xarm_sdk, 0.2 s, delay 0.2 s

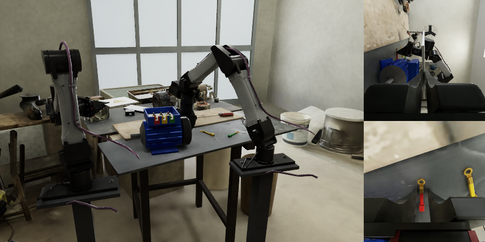R 378 -133 16, 25 -2 -97, -9 -100 0, 24. L 352 221 188, 64 -77 -1, 2 1 100, 4. Camera -779 217 484, 91 -26 -32, -27 -96 0
right.set_servo_cartesian([377.5, -132.9, 15.6, -179.9, -14.5, -5.0])
right.set_gripper_position(233)
left.set_servo_cartesian([351.9, 221.0, 188.2, 90.5, 1.2, 39.5])
left.set_gripper_position(39)

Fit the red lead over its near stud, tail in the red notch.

right.set_servo_cartesian([379.3, -130.7, 15.5, -180.2, -14.6, -4.9])
right.set_gripper_position(0)
left.set_servo_cartesian([351.9, 221.0, 188.2, 90.6, 1.2, 39.4])
left.set_gripper_position(0)
